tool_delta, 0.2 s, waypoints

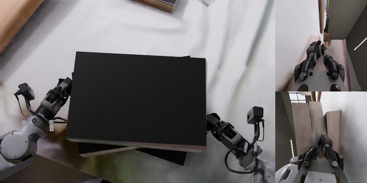R 220 788 123, -65 17 74, 12 98 -13, 0. L -227 794 242, 47 14 87, 7 -99 13, 0. Camera 877, 0 97 25, 100 0 0

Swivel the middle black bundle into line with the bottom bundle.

R485496500502497501500 L495513508498496500500
